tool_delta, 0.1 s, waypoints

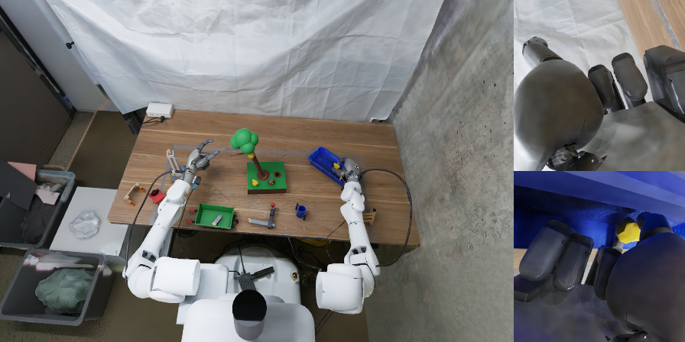R 442 1274 798, -34 82 47, -72 10 -68, 26, tips -28 -149 234, -27 -183 235, -7 -141 131, 15 -145 126, 32 -145 125. L -173 1099 778, 92 -4 38, -33 42 84, 95, tips -60 109 237, -62 219 236, -17 134 146, 1 139 144, 16 149 121. Camera 1299, 2 86 51, 100 -2 0

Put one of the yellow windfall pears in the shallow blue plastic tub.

R499502502499500500492t500500500i500500500 L500500500500499500500
